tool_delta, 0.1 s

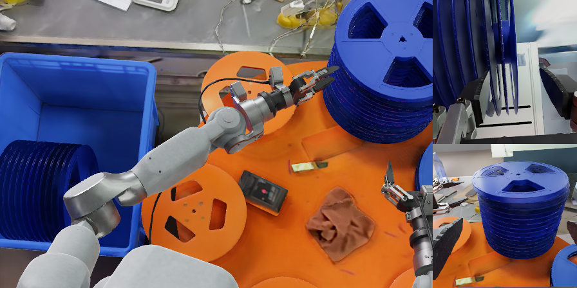R 412 1169 449, 4 27 96, 100 3 -5, 100. L 281 1264 715, 89 0 45, 0 -100 0, 50. Camera 1567, 0 92 39, 100 0 0

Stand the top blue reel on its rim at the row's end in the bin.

L505498523500500500482
